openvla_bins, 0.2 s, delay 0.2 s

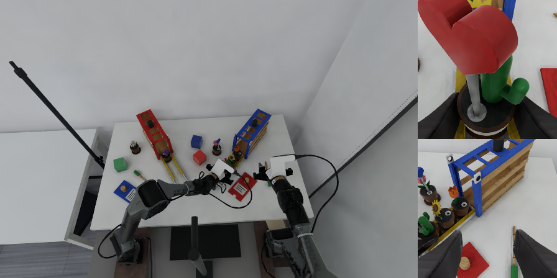R 232 107 894, -9 -36 93, 99 -12 5, 45. L 84 151 1090, 52 -21 83, 78 51 -36, 45. Camera 1032, -2 -56 -83

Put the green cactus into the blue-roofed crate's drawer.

128 128 128 128 128 128 128 128 128 128 128 128 128 127
